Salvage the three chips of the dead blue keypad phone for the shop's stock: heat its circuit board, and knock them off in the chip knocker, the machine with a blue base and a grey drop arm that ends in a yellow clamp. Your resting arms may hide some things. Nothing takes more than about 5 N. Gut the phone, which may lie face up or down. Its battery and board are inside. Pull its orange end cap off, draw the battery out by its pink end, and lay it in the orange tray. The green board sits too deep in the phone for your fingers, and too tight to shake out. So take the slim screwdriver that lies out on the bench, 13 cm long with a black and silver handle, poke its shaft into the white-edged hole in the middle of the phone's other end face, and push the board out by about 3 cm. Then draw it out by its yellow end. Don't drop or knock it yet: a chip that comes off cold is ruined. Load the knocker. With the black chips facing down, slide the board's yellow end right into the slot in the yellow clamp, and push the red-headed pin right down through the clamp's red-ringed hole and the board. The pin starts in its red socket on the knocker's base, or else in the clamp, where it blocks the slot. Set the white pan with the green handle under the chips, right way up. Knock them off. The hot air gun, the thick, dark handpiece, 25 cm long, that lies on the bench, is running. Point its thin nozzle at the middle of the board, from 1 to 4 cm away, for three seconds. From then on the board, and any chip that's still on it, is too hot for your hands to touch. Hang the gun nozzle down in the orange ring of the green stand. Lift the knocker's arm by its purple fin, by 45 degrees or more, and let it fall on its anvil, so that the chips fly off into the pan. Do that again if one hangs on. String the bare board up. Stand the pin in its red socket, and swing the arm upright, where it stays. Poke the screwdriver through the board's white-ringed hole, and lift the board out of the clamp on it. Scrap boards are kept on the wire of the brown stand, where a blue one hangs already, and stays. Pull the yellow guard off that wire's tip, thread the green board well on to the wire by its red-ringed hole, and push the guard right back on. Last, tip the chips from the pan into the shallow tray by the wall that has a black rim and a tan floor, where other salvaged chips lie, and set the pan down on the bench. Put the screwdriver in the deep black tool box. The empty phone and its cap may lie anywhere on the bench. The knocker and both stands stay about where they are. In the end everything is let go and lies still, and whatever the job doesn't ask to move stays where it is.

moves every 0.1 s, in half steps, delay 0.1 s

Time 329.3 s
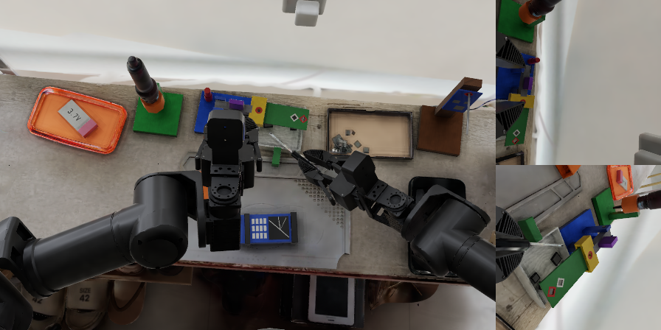C575 R528773328434552554563500578013e613693240 L492724332503562578600500496039e411692253

R496496502
R496496502
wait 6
R481500521502498502490
R463502542504498504490
R468480540
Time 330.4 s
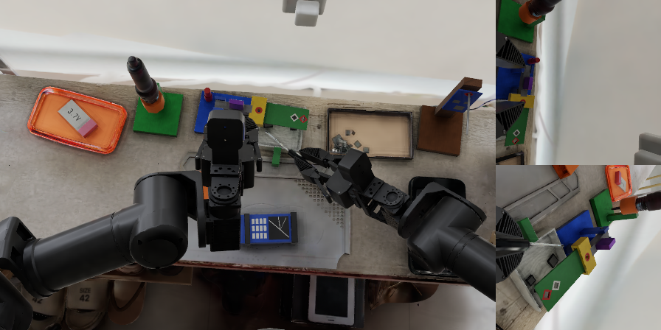C575 R524773331433551553562500578013e612694241 L492724332503562578600500496039e411692253

R488460525
R491440513
R485428509
R472428508
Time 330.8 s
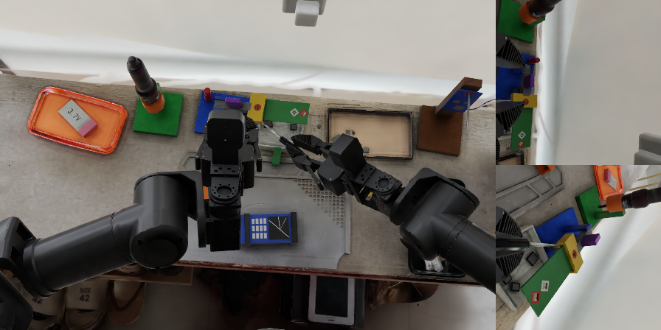C575 R521765334433551554562500578013e611693245 L492724332503562578600500496039e411692253

R464432508
R454440509
R448448509
R448464507
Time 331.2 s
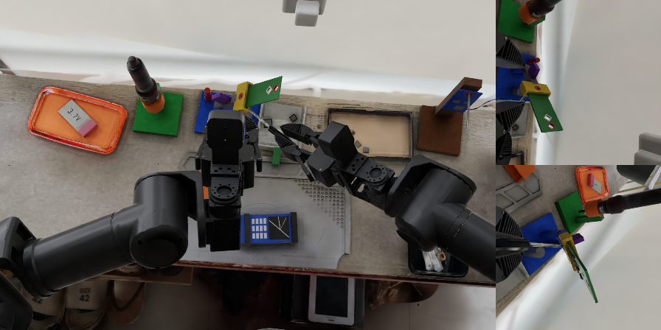C575 R514754336433551554562499578013e612690247 L492724332503562578600500496039e411692253

R454474507
R472480508500496502490
R485476511500492502490
R515462521500480500490
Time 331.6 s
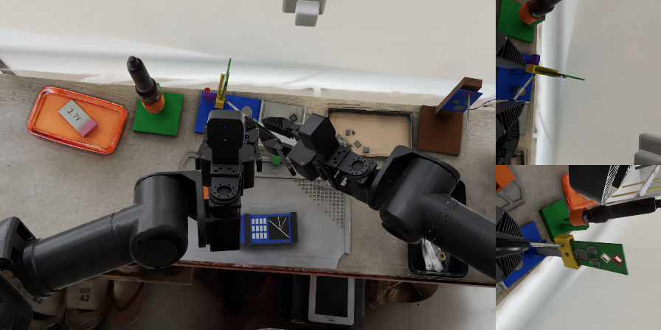C575 R505748337431550552560500580013e609689251 L492724332503562578600500496039e411692253

R538448528502468500490
R539444546504466500490
R517448551502468502490
R499448552504468504490
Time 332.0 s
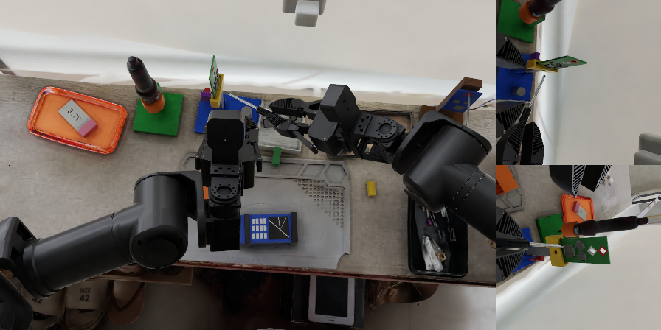C575 R509738342420548535540500592013e610683257 L492724332503562578600500496039e411692253

R497452552504466504490
R502476534502482502490
R507494520
R504506502
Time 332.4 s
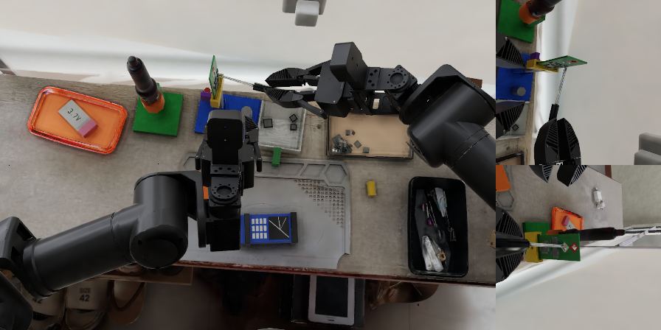C575 R508729350413546521523499597013e604679265 L492724332503562578600500496039e411692253

R504506500
R504506500
R504506500
R502504500
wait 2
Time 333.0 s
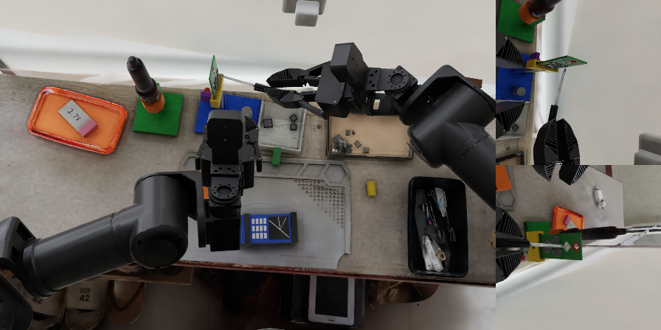C575 R508730350414546521523499597013e603679265 L492724332503562578600500496039e411692253

hold
R496498502
R490496507498498500490
R488494505
R488494505
R490498503
R488500503
